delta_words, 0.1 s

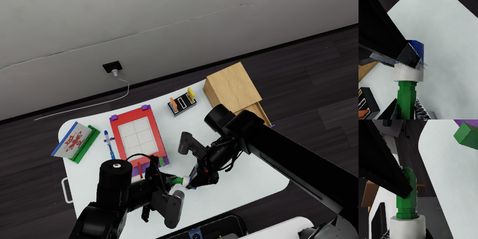R 38 629 -22, -64 43 -64, 9 87 49, 28. L -12 622 -17, 70 67 25, -17 50 -85, 17. Camera 807, 1 97 23, 100 -1 0

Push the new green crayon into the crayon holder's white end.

R right 0 tipaway 0 close 11 L right 3 down 4 away 1 tipaway 0 close 14
